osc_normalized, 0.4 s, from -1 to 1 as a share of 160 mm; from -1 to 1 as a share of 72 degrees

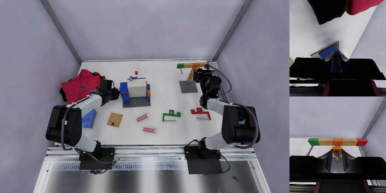R 452 -315 214, 100 4 3, 4 -100 0, 30. L 382 213 81, 62 3 -79, 78 4 62, 18. Camera -114 14 860, 51 1 -86, -1 -100 -2

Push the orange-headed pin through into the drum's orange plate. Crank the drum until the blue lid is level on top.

[-0.004, 0.000, -0.009, 0.000, 0.000, 0.000, 1.00, 0.147, 0.009, 0.081, 0.003, -0.015, 0.008, 1.00]
